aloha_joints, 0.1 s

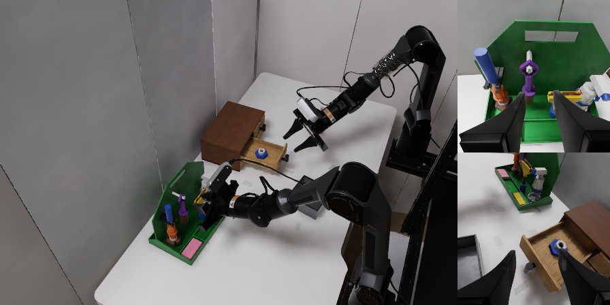R joints 22 97 -34 -43 -32 5, 336 -79 146, 57 65 -51, 82 -52 26, 51. L joints -4 105 -48 7 -24 -10, 474 264 159, 87 -11 -49, -8 -99 7, 32. Camera 95 842 1046, 32 -63 -71, -89 -45 0
[-0.068, 1.830, -0.841, 0.127, -0.414, -0.166, 0.33, 0.389, 1.688, -0.601, -0.744, -0.565, 0.085, 0.51]

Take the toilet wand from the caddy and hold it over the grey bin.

[-0.015, 1.806, -0.755, 0.087, -0.580, -0.103, 0.33, 0.374, 1.679, -0.529, -0.889, -0.703, 0.163, 0.50]
